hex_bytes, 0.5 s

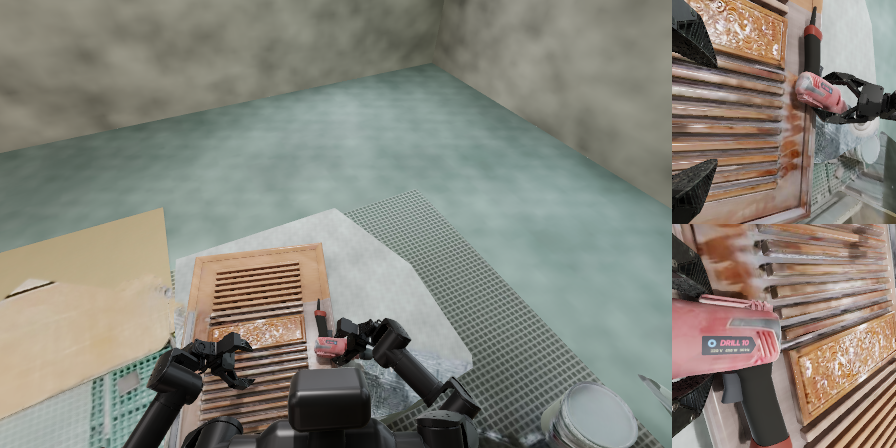R -16 1300 535, -64 77 5, 9 1 100, 74. L -270 1163 423, 61 78 15, 23 0 -97, 95. Camera 1414, 0 73 68, 100 0 0

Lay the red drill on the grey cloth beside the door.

8C58076C9800800800A60800800800800800800010
